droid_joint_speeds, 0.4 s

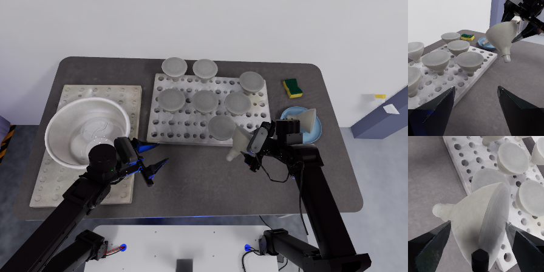R joints 7 73 71 -52 -21 -56, 321 -211 222, 48 42 -77, 85 -44 29, 73. L joints -24 59 43 -5 33 12, 272 82 244, 49 -81 -31, -85 -52 0, 58. Camera 2 -2 925, 44 -7 -90, -2 -100 7

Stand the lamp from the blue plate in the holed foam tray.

[0.20, 0.06, 0.06, 0.08, -0.13, -0.52, 0.65, 0.00, 0.00, 0.00, 0.00, 0.00, 0.00, 0.36]
